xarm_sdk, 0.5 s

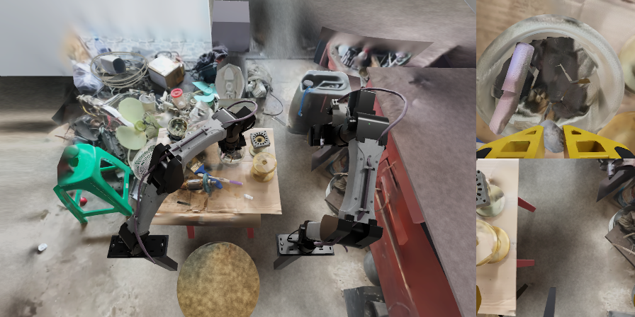R 273 -350 322, 48 1 -88, 1 -100 -1, 94. L 364 -37 115, 23 -3 -97, 24 -97 8, 10. Camera -184 -35 988, 50 -3 -87, -1 -100 2
right.set_servo_cartesian([272.5, -349.8, 322.3, -179.4, -28.9, 0.4])
right.set_gripper_position(850)
left.set_servo_cartesian([364.3, -36.5, 114.6, 175.1, -12.6, 15.2])
left.set_gripper_position(87)

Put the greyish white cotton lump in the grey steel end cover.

right.set_servo_cartesian([272.5, -349.7, 322.4, -179.3, -29.0, 0.3])
left.set_servo_cartesian([356.2, 24.0, 174.1, 169.9, -13.3, 13.4])
left.set_gripper_position(58)
